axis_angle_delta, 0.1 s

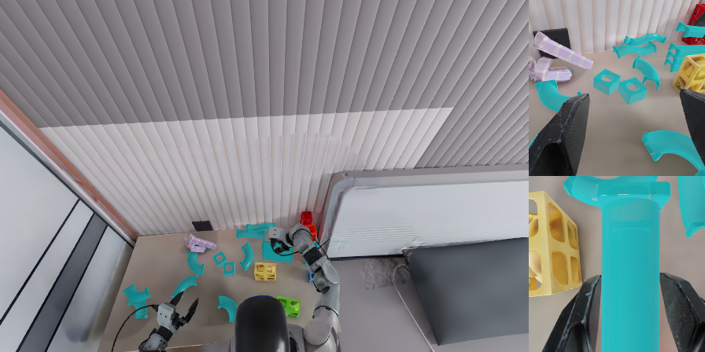R 370 -74 110, 12 54 -84, 96 -27 -4, 39. L 190 260 179, 85 -48 -22, -47 -88 9, 61. Camera -47 -11 1051, 66 -4 -75, -10 -99 -3

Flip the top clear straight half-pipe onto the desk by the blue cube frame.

right position: -0.1 0.3 1.1; rotation: 1.00 -0.03 0.00 4.5; gripper: 0.0
left position: 1.3 -0.9 0.1; rotation: -0.70 -0.06 -0.71 2.9; gripper: 6.0
